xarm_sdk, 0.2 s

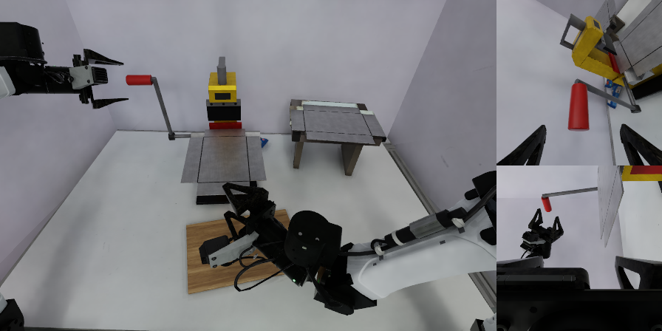R 233 41 209, 70 71 3, 2 2 -100, 84. L 502 323 338, 52 -83 -23, -47 -5 -88, 80. Camera -85 3 589, 75 0 -66, 1 -100 1
right.set_servo_cartesian([233.0, 41.1, 209.1, -88.4, 0.3, -44.4])
right.set_gripper_position(752)
left.set_servo_cartesian([501.8, 323.0, 338.1, -104.6, -24.7, -141.8])
left.set_gripper_position(709)

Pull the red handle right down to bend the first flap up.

right.set_servo_cartesian([243.7, 80.2, 182.6, -90.2, -0.3, -68.9])
right.set_gripper_position(756)
left.set_servo_cartesian([518.5, 301.1, 331.2, -106.1, -25.2, -141.7])
left.set_gripper_position(715)
